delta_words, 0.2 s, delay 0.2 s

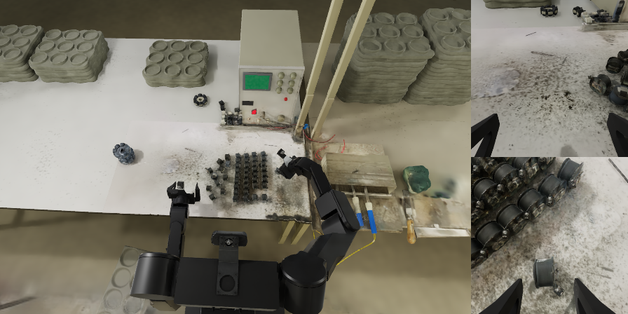R 211 1212 660, -43 82 37, 66 0 75, 45. L -248 1175 557, 3 32 95, 100 2 -4, 99. Camera 1268, -1 86 52, 100 1 0

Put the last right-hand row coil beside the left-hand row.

R left 5 down 19 away 2 tipaway 0 open 5
